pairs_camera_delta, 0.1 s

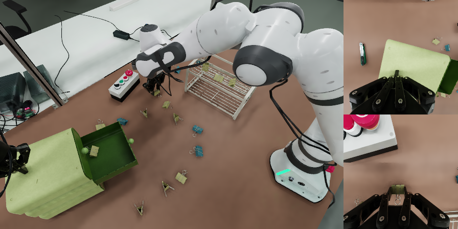R -87 -126 996, -1 58 81, 68 -60 43, 41. L -438 164 548, 0 56 83, 72 -57 38, 0. Camera 780, 0 -56 -83

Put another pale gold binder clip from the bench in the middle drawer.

R: position x=-15 y=+22 z=-55 rotation rx=-2.8 ry=-4.7 rz=-3.1 grip=-40 | L: position x=+0 y=+5 z=+8 rotation rx=-0.2 ry=+0.2 rz=-0.1 grip=-1
